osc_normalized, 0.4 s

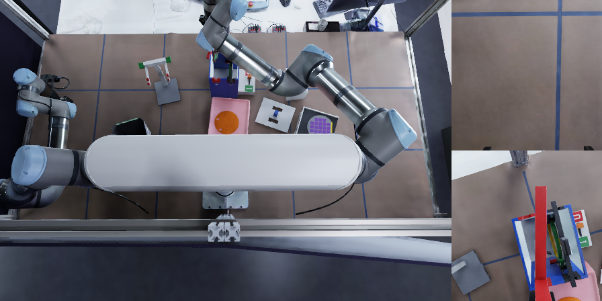R 648 33 501, 0 0 -100, -29 -96 0, 14. L 407 855 233, -7 3 -100, 0 -100 -3, 87. Camera -141 -15 1607, 21 1 -98, -1 -100 -1

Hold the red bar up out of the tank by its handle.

[0.003, 0.000, 0.111, -0.003, 0.002, -0.404, 1.00, 0.000, 0.000, 0.000, 0.000, 0.000, 0.000, -1.00]
